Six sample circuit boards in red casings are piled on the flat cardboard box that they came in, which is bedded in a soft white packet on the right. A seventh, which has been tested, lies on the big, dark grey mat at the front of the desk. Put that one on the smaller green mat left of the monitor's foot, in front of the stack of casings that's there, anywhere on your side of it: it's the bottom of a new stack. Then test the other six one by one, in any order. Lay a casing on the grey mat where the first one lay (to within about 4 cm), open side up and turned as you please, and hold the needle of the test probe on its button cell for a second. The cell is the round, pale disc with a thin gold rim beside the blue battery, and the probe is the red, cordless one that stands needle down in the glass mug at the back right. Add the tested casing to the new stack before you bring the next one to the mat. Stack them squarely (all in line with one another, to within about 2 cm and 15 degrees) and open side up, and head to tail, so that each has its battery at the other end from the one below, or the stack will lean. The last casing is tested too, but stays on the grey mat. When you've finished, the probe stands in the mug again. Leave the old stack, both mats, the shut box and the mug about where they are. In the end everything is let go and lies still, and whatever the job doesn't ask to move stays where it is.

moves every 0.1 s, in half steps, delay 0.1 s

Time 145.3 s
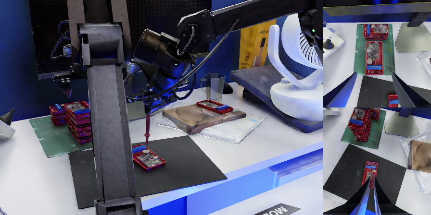C520 R492570443463582545576498565009 L446568469471582549587501550080

R547450571506516501492
R559456601510522503492
R568464618512526503492
R565466616514526504492
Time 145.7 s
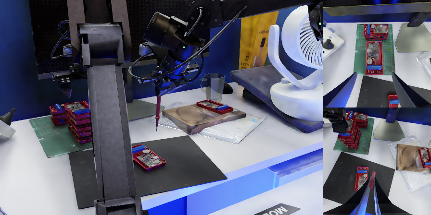C520 R502563459469580552584497555009 L446568469471582549587501550080

R563462615513526505492
R563462615513524505492
R564462613513524505492 L516506488
R566464614514524504492 L533510475
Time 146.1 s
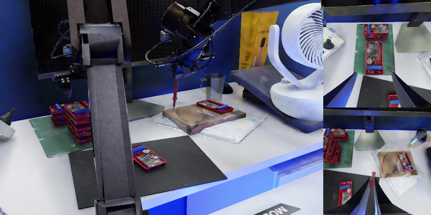C520 R514558481476575562592496540009 L446568468471582549586501550080

R566464614514526504492 L553514459
R564464613514526504492 L572518451503498502500
R562460612514524504492 L584524442503496502500
R563462615514524504492 L590530436504494500500
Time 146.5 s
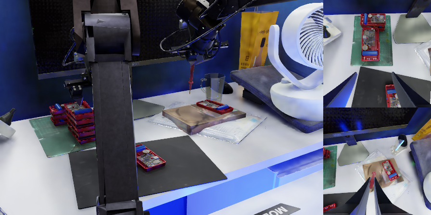C520 R526552503486569571597496523009 L459572458470582549586502550080

R564468613512524503492 L592536433504492500500
R564470613512524503492 L590538432504492500500
R563470610512524503492 L585540436503492502505
R560472608512524503492 L582542438502492501505
